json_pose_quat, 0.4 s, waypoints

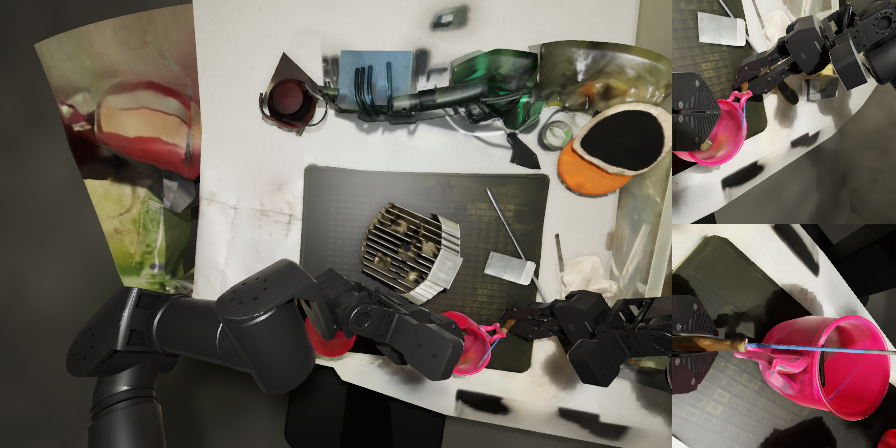R 279 -240 29, -37 40 -84, 79 61 -6, 14. L 272 -84 183, -22 -72 -66, -97 25 6, 0. Camera 453 75 713, -5 11 -99, 15 -98 -12
{"right": {"position": [0.279, -0.240, 0.029], "rotation": [0.266, -0.433, -0.856, -0.100], "gripper": 0.014}, "left": {"position": [0.272, -0.084, 0.183], "rotation": [0.344, 0.568, -0.711, 0.233], "gripper": 0.000}}

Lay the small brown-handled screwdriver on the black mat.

{"right": {"position": [0.273, -0.251, 0.050], "rotation": [0.266, -0.433, -0.855, -0.100], "gripper": 0.000}, "left": {"rotation": [0.344, 0.567, -0.711, 0.234]}}
